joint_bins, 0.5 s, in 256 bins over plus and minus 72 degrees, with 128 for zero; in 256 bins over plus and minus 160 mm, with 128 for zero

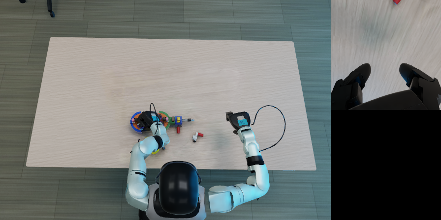R joints -28 -68 18 8 -29 -4 13, 320 -264 147, 1 1 -100, 90 44 1, 48, tips -13 53 128, -14 110 126, -47 42 56. L joints -77 15 -110 40 0 74 -11, 333 160 45, -21 50 -84, 98 8 -20, 0, tips 8 77 122, 8 84 125, 46 40 54. Camera 59 57 1200, 30 0 -95, 3 -100 1

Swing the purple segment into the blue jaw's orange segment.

128 128 128 128 128 128 128 144 128 128 128 128 128 128 128 128 128 129 134 129 115 128 136 131 0 128 128 128 128 128 128 128 128 128
